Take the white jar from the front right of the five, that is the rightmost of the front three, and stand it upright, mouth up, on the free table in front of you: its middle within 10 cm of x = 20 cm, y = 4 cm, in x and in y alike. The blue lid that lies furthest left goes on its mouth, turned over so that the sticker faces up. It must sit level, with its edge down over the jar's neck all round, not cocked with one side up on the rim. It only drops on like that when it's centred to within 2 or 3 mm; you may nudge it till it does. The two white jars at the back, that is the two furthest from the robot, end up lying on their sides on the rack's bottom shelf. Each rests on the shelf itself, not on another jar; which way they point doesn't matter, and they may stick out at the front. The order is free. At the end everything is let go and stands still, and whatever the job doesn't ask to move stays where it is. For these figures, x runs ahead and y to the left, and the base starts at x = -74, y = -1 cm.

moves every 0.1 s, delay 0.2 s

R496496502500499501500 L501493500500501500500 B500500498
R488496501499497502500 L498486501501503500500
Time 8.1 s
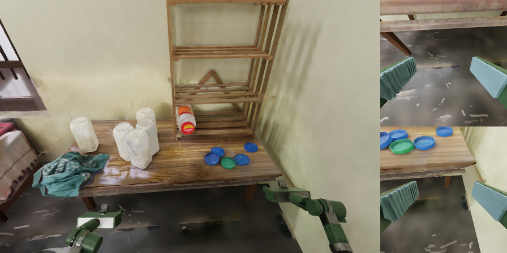C534 R601687390502566575600500498086e604657254 L405709378503569572600498498086e394659243 E500534

R481489503498494503500 L498475500501505500500
R475483506497493504500 L498465499501507500500
R467476510496492505500 L500453499502510500500
R460471511495491506500 L501444498502512500500
R455466512494492505500 L501439496502512499500
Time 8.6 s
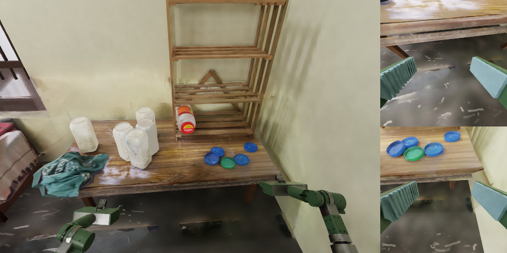C534 R594680394492567574600506505086e604655261 L407697377511568572599497488086e385657243 E500534

R450464512494493503500 L501435496502513500500
R448464512494495501500 L502434495503514500500
R448466511494496500500 L502435494503513500500
R446467510496497499500 L502438493502512501500
R445468509498499498500 L502439494503511501500
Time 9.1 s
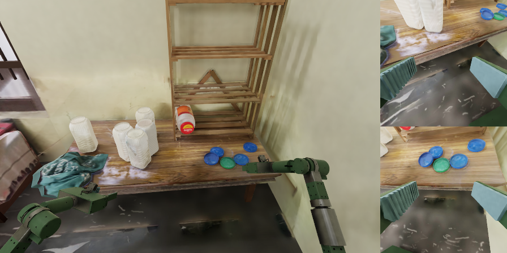C534 R571661402480573565598514515086e595647282 L410664374531565569593496463086e361649251 E500534

R443471507499500497500 L502446494503510501500
R442473506499500496500 L502453494502509501500
R441475506501500496500 L501462496502507501500
R440475506503500497500 L500469497502505501500
R439478504504501497500 L499478498501503501500
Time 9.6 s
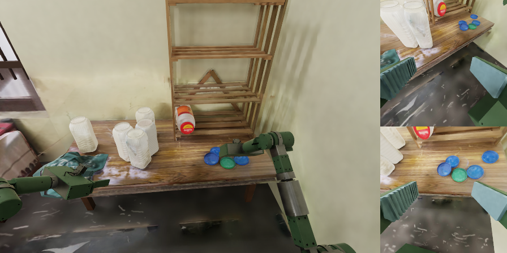C534 R543645408483576563599511513086e577637297 L413636369544563564584498445086e345636263 E500534

R439479504505501496500 L498484499501502501500
R441482502506501496500 L498491500
R443485501506502497500 L498496501
R450489499504502498500e476481506 L498498501
R456491497503501498500e480481507 L498498502
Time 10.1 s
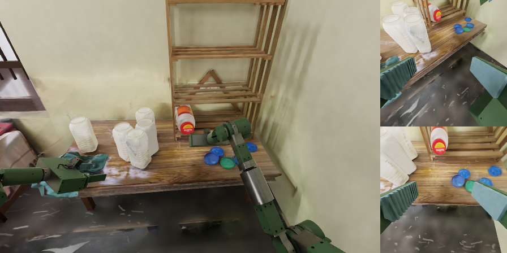C534 R513633413491570571600504509086e559626303 L414628368547562563581499441086e341631267 E500534

R465492497502501498500 L497498502
R470494495501501498500 L497498501
R478496494501501498500 L498498501
R484498495 L498498502
R491500496e500495504 L498498502
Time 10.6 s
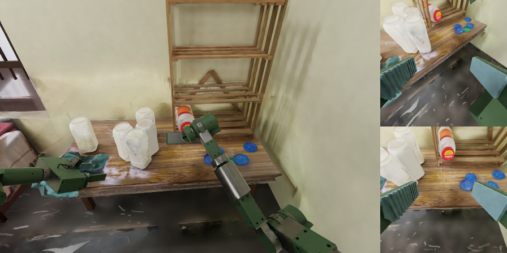C534 R494629413495567574600502505086e548618305 L414627368547562563581499441086e341631267 E500534

R496501497e503498504 L497498501
R498502497 L497499501
R498502497 L498499501
R498502497 L498498501
R498502497 L497498502
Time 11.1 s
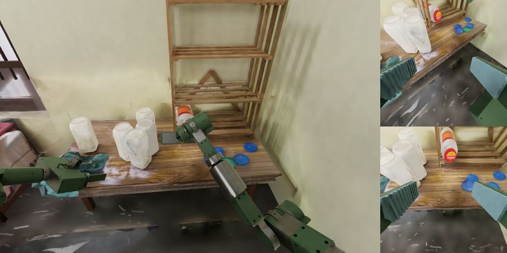C534 R490628412495566575600502505086e547616306 L414627368547562563581499441086e341631267 E500534

R498502497 L497498502
R497502496 L498498501
R498502498 L498498501
L497498502
L497498502
L498498501
L498498501
L497499502 B505502503
L497498502 B509505505
L498498501 B513507507
L498498501 B516509507
L498498502 B517510509
L498498501 B517510509
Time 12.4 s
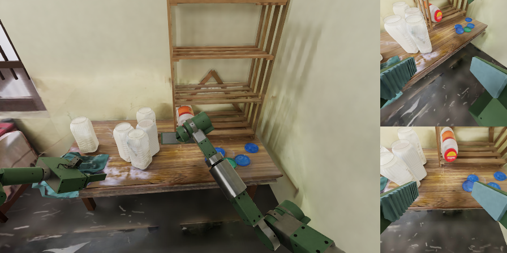C534 R490628413495567574600501505086e547616306 L413627368547562563581499441086e340631268 E500534

L497499501 B517510509
L497499502 B517510509
L498498502 B517510509
L498498501 B517510509
L497498501 B517510509
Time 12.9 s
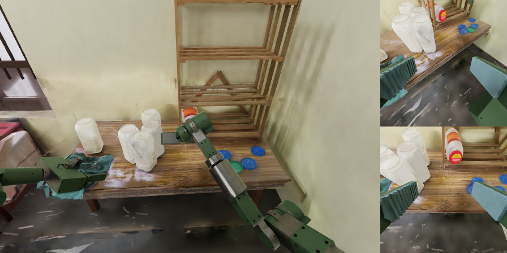C534 R491631414494567574600501507086e550620309 L415631368545562564582499443086e344635266 E500534

L497498502 B517510509
L498498502 B516510509
L498498501 B516510509
L497499501 B516510509
L497499501 B517510509
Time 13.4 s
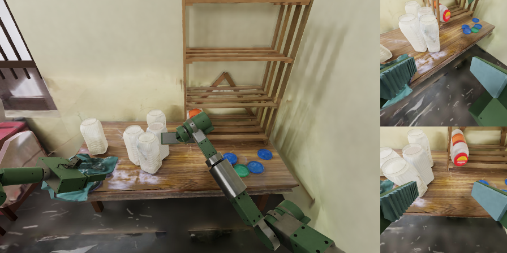C535 R490634411493567574600501509086e551622307 L415633363544562565583499444086e347637260 E500534

L498498501 B517510509
L498498502 B517510509
L497498502 B517510509
L497498502 B517510509
L498498501 B517510509
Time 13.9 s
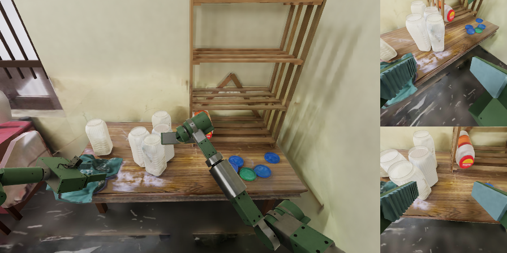C534 R488625407493567574600501508086e548613303 L413624361545562564582499443086e343628258 E500534

L498498501 B517511509
L498499501 B517511509
L497499502 B517511509
L497498502 B517510509
L498498501 B517510509
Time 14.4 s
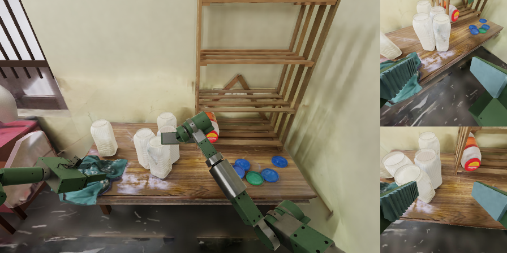C534 R490628409494567574600501507086e549616304 L414627363545562564582499443086e344631261 E500534

L498498501 B517510509
L497498502 B517510509
L497498502 B517510509
L498498501 B517510509
L498498501 B517510509
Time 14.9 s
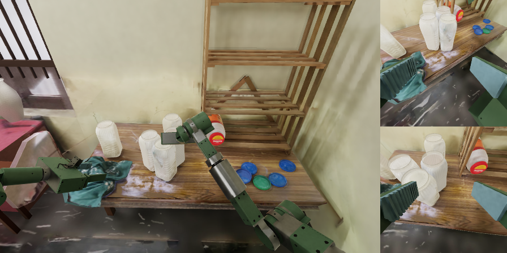C533 R491627417495567574600501506086e549615311 L415626371546562564581499442086e343630270 E500534

L497498502 B517510509
L497498502 B517510509
L498499501 B517510509
L498499501 B517510509
L498498501 B517510509
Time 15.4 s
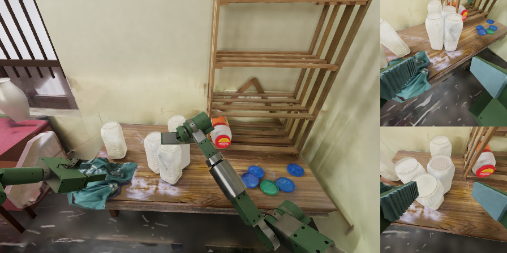C534 R490629417494567574600501507086e549617312 L415628371545562564582499443086e344632268 E500534

L497498502 B517510509
L497498502 B517510509
L498498501 B517510509
L498498501 B517510509
L498498501 B517510509
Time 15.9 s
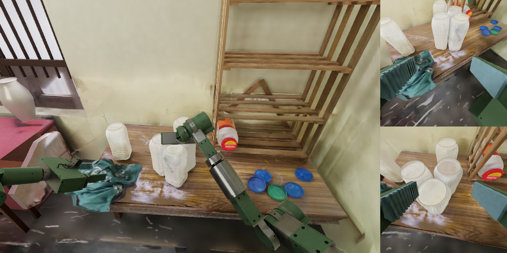C533 R489625413493567574600501508086e549613308 L414624367545562564582499443086e344628264 E500534

L497498502 B517510509
L497499502 B517510509
B517510509
L499499501 B517510509
L499498501 B517510509
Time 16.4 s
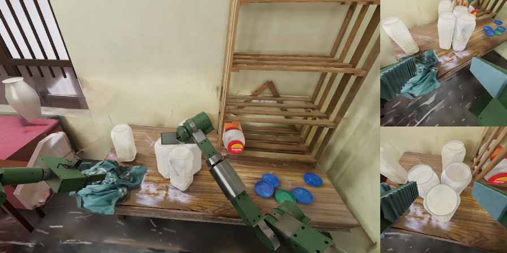C534 R490628411493567574600501508086e550616307 L415627365544562564583499444086e346631261 E500534

L498498501 B517510509
L498499501 B517510509
B517510509
B517510509
B517510509
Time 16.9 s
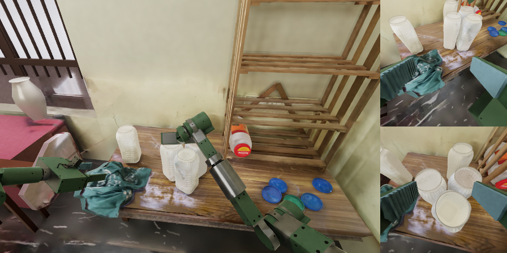C534 R490629410494567574600501507086e549617305 L415628364545562564582499443086e344632262 E500534

B517510509
B517510509
B517510509
B517510509
B517510509
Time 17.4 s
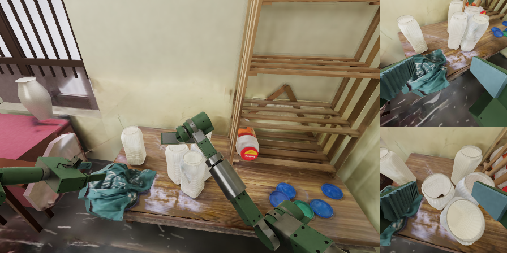C534 R489627412494567574600501507086e548615307 L413626367545562564582499443086e342630264 E500534

B517510509
B517510509
B517510509
B517510509
B517510509
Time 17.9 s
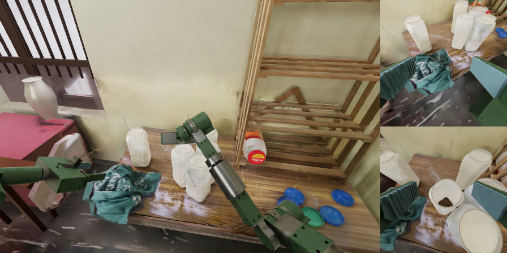C534 R489628412494567574600501507086e548616307 L413627366545562564582499443086e342631264 E500534

B517510509
B517510509
B517510509
B517510509
B518510509
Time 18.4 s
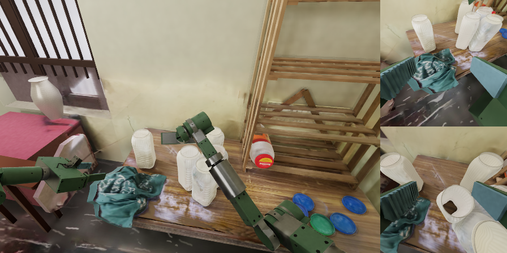C533 R493627415494567574600501507086e552615310 L417626370545562564582499443086e346630268 E500534

B518510509
B518509509
B517509509
B517510509
B517510509
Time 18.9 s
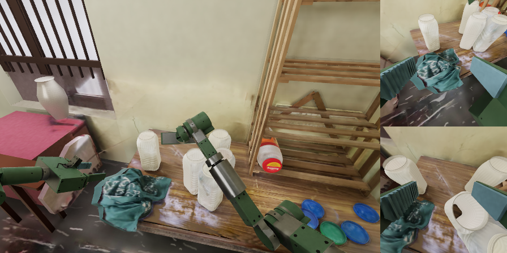C534 R490629412493567574600501508086e550617307 L414628365544562565583499444086e345632262 E500534

B517510509
B517510509
B517510509
B517510509
B517510509
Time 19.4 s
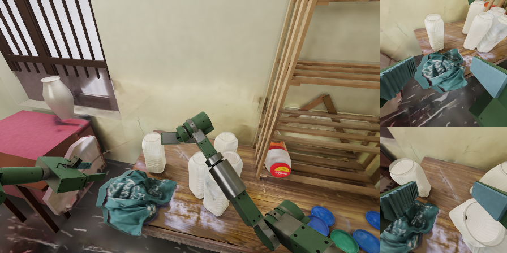C534 R488629410494567574600501507086e547617305 L412627365545562564582499443086e341632263 E500534

B517510509
B517510509
B518510509
B518509509
B518509509
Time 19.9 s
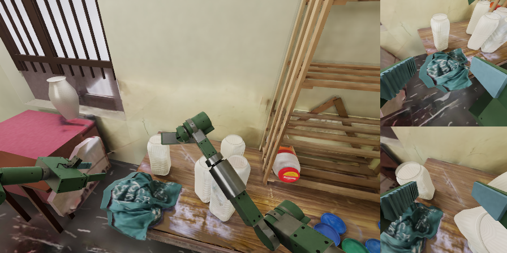C534 R490626411494567574600501506086e548614306 L413625366545562564582499442086e342629264 E500534

B517509509
B517510509
B517510509
B517510509
B517510509
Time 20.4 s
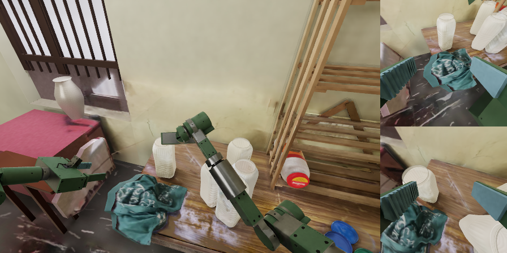C534 R489625413494567574600501507086e548614308 L413624367545562564582499443086e342629265 E500534

B517510509
B517510509
B518510509
B518510509
B518510509
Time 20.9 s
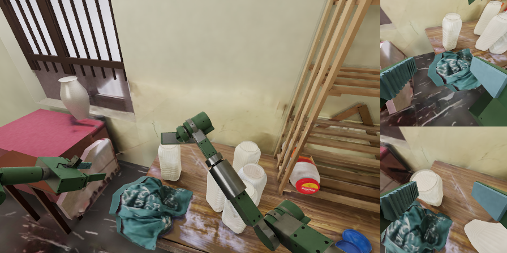C533 R485630415494567574600501507086e543618310 L408629369545562564582499443086e338633267 E500534

B517510509
B517509509
B513507506
B509505504
B505503502
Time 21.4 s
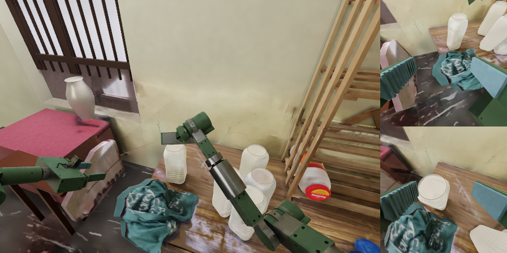C535 R486632410495567574600501505086e543620303 L409631365546562563581499442086e337635264 E500534

hold
hold
hold
hold
R502503504500500500460
R503506509501500500460
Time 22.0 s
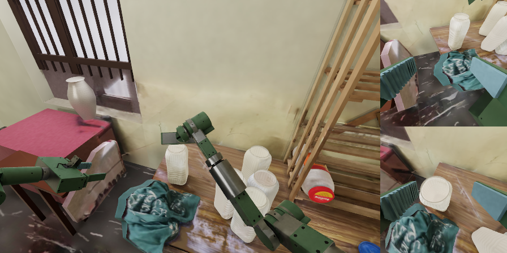C534 R491627411495567574600501506086e549615305 L414626366546562564582499442086e343630264 E500534

R504513514501501500467
R506520518500501500487
R505522516
R504522513
R503520508
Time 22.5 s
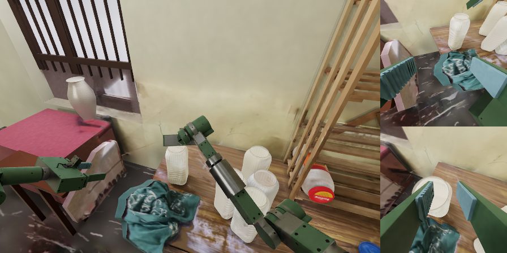C534 R492634417495566575600501506036e550615306 L414626366546562564582499442086e343630264 E500534

R502518505e506501503
R501514502e505501502
R501509501
R500504500
hold
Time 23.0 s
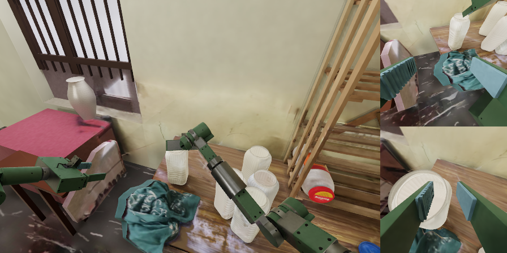C534 R493643421495566575600501506036e552615307 L414626366546562564582499442086e343630264 E500534

hold
hold
R500500500500500499464
R500500500500500499464
R500500500500500500481
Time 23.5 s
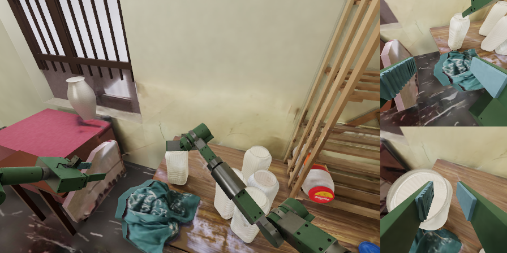C534 R493643421495566575600501506028e552615307 L414626366546562564582499442086e343630264 E500534

R500500500500500501495
R500500500500500500495
R500500500500500500495
R500495500
R500491500
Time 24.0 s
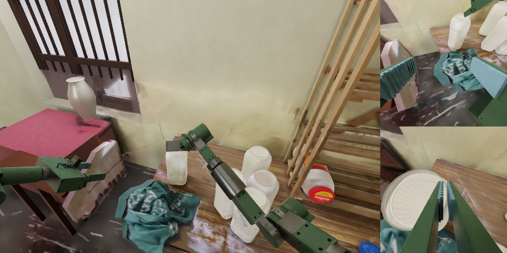C534 R493644420495566575600500506006e552615307 L414626366546562564582499442086e343630264 E500534

R500486500
R500481500
R500483501
R500488501
R500494500
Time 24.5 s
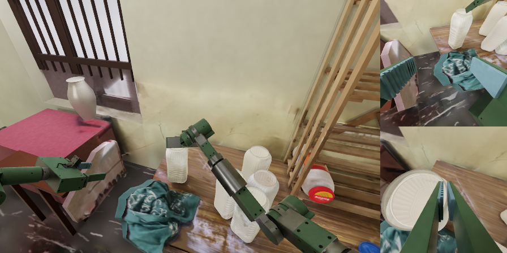C534 R494638420496566575600500505006e552614308 L414626366546562564582499442086e343630264 E500534

hold
hold
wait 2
R499494500
R498487499
R509482499502498501495
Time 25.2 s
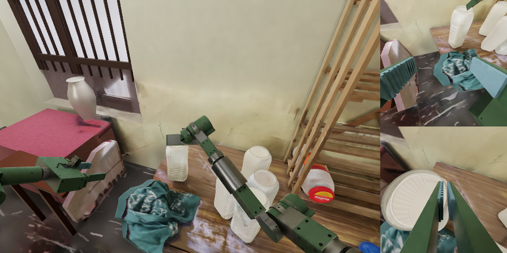C534 R494636421496567575600500505006e553613309 L414626366546562564582499442086e343630264 E500534

R520479499503496502495
R531476497506497502495
R537473493508498502495
R533462491509500501495
R527453490509501501495
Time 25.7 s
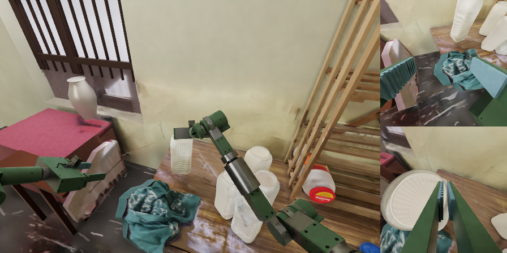C534 R502623419490560579599502511006e559618309 L414626366546562564582499442086e343630264 E500534

R524447487510501501495
R523447485510502500495
R523451486510503500495
R521453486509502500495
R518459488508501500495
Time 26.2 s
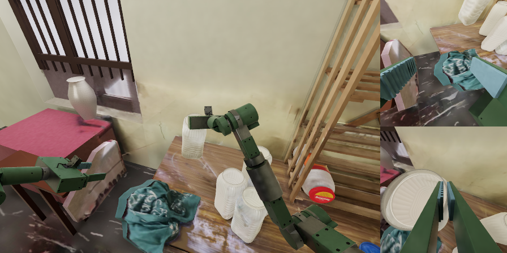C534 R516597412491545589600501509006e568622309 L414626366546562564582499442086e343630264 E500534

R516464490507501500495e497499499
R513472491505501500495e493500498
R509477492504501501495
R507483494503501500495
R505488496503501500495
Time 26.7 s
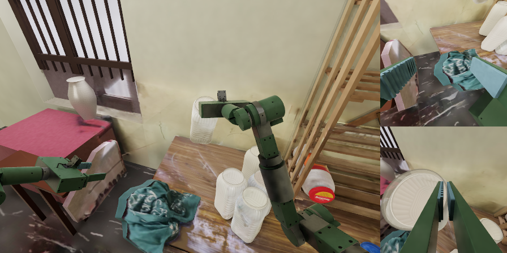C534 R526577406494533594600500507006e569621310 L414626366546562564582499442086e343630264 E500534

R503495498
hold
Re496501498
Re496500498
hold
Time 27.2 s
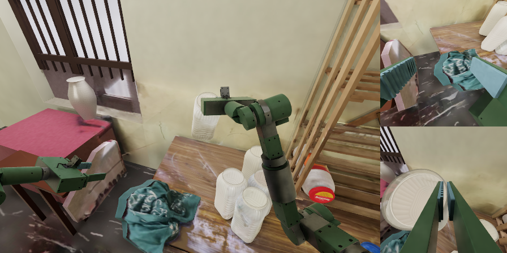C534 R527573404494530595600500506006e569621310 L414626366546562564582499442086e343630264 E500534

B499496495
B498491489
B496487484
B495483482
B494482480
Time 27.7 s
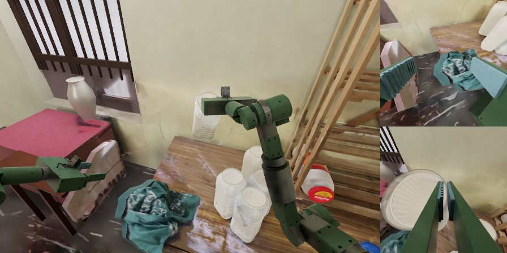C534 R529573404495530595600500505006e570621309 L415626366546562564581499442086e344630265 E500534

B494482480
B495482480
B495482480
B495482480
B495481480
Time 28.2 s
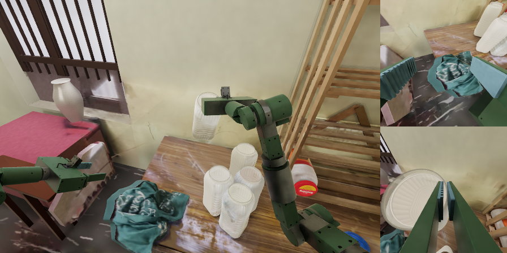C533 R528573405494530595600500507006e570621311 L415625366545562564582499443086e344630264 E500534

B494481480
B494481480
B494482480
B494482479
B494482479
